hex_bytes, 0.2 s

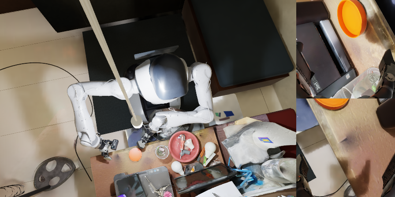R -257 1427 -29, 58 73 -37, -20 -31 -93, 120. L -45 1436 33, -49 60 -63, 33 80 50, 108. Camera 1550, 0 97 26, 100 0 0

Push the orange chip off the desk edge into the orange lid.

8008008008008008000028087B572082781D7EC003
